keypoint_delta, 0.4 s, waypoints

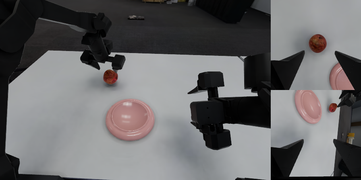R 179 307 255, -33 70 63, -9 -69 72, 85. L -128 351 520, 10 94 33, 96 0 -28, 86. Camera 460, 1 68 73, 100 -1 0

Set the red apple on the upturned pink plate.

R501500500500504497499497504 L500537518506499499498499502
